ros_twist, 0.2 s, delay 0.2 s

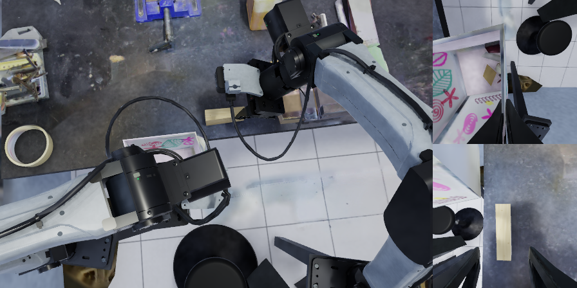R 326 -22 93, -14 54 -83, 97 23 -2, 55. L 125 81 123, 4 -1 -100, -97 -25 -3, 4. Camera 107 -1 704, 21 2 -98, 12 -99 0

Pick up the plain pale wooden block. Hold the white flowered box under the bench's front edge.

right_twist: {linear: {x: -0.001, y: 0.000, z: 0.002}, angular: {x: 0.00, y: 0.00, z: 0.00}}
right_gripper: {position: 0.056}
left_twist: {linear: {x: 0.109, y: 0.084, z: 0.045}, angular: {x: 0.03, y: 0.03, z: 0.01}}
left_gripper: {position: 0.002}
